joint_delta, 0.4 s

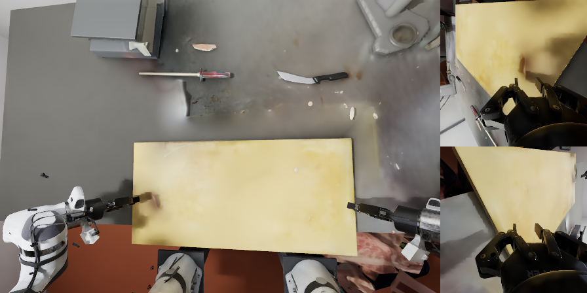R joints -50 3 6 -151 36 122 -54, 293 -389 93, 6 64 -76, 31 72 63, 49. L joints 60 7 -13 -146 -33 120 49, 299 426 93, 7 -63 -77, -33 72 -61, 48. Camera 464 -3 833, 6 11 -99, 0 -99 -11

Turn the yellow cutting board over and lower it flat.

R455539452535431420409505 L543542543544564419587506
